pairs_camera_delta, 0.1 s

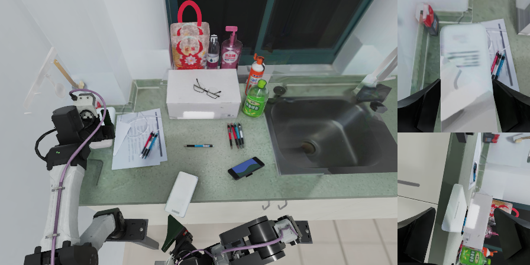R -96 343 827, -73 -42 54, -19 -63 -75, 86. L -349 -21 783, -6 -46 89, 100 -6 4, 73. Camera 920, 0 -52 -85

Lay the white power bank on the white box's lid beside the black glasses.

R: position x=+1 y=-12 z=+15 rotation rx=-0.3 ry=+2.6 rz=+3.3 grip=+1 | L: position x=+0 y=+0 z=+0 grip=-15
